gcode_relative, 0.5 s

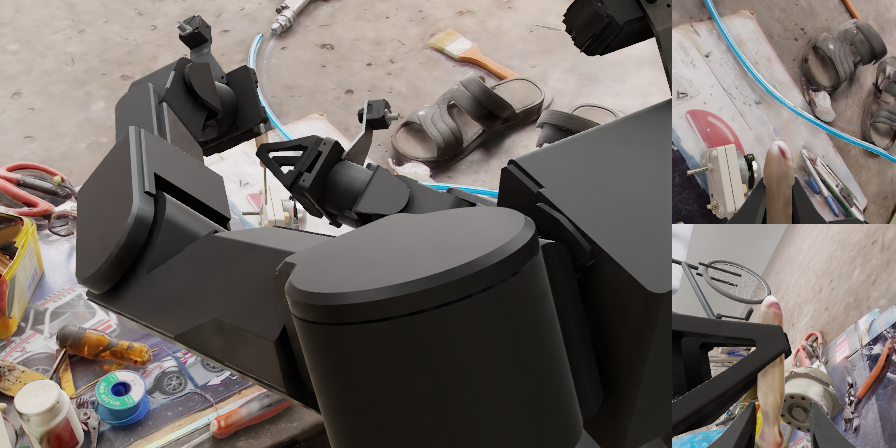R 605 -6 152, 91 42 -6, 16 -48 -86, 29. L 645 -10 172, 30 -69 -66, -49 -71 51, 12. Camera -296 421 945, 65 -37 -67, -49 -87 0

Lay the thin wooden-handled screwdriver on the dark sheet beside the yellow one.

T1 G91 G1 X-22.1 Y-39.7 Z7.7 A0.0 B0.0 C0.3 S52.4
T2 G91 G1 X4.5 Y16.4 Z-11.7 A3.6 B-2.2 C-2.0 S7.0
